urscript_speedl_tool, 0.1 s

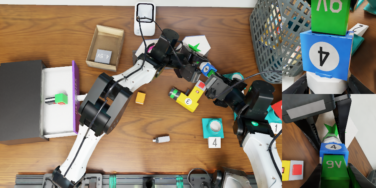R 263 732 313, -35 44 83, 48 -67 56, 27. L 237 774 381, 95 30 -3, -26 75 -60, 40. Camera 900, 2 94 33, 100 -2 0

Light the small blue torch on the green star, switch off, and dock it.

speedl(in_tool([0.000, 0.000, 0.000, 0.13, 0.03, -0.69]), a=5) # right
rq_move(255) # right
speedl(in_tool([0.005, 0.002, 0.002, 0.00, 0.00, 0.00]), a=5) # left
rq_move(157) # left
